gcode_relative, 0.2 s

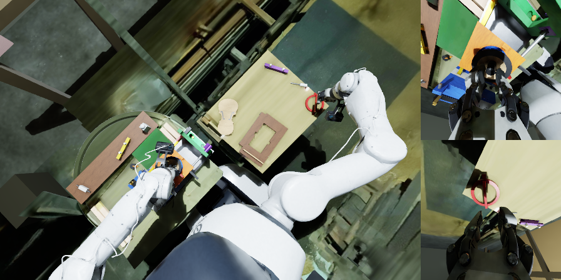R 33 -754 121, 3 -2 -100, 81 59 2, 34. L 337 -18 212, 13 -16 -98, -81 -58 -1, 21. Camera 231 -151 1132, 7 -8 -99, -73 -68 0

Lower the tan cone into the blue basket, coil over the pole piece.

T1 G91 G1 X-2.3 Y-4.5 Z-4.3 A-0.6 B0.5 C0.0 S34.0
T2 G91 G1 X0.0 Y0.0 Z0.0 A0.0 B0.0 C0.0 S13.4
